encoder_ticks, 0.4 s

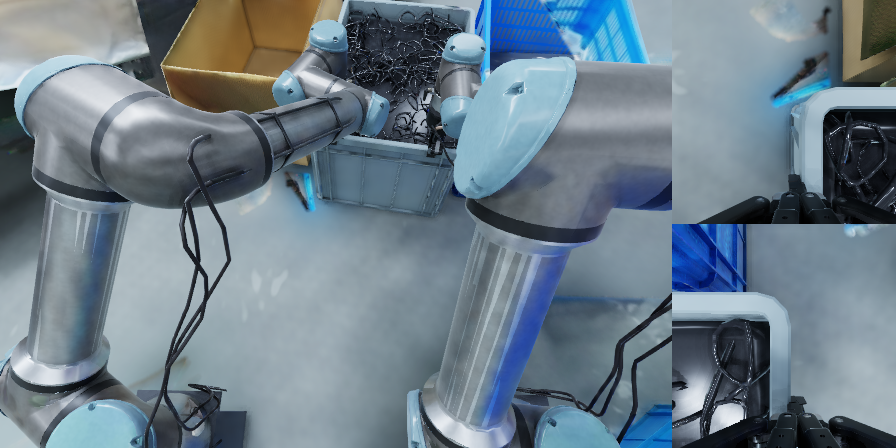R joints 84 -54 95 -131 -90 -85, 655 -239 353, -1 1 -100, -98 18 1, 0. L joints 58 -43 73 -121 -90 68, 703 20 351, 0 0 -100, 98 -18 0, 0. Camera 52 -19 1126, 45 3 -89, 1 -100 -3
3006,1433,3129,560,1026,1076,0,2708,1564,2884,676,1025,2823,0

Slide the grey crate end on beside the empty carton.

3004,1440,3117,563,1025,1075,0,2709,1573,2869,681,1026,2824,0
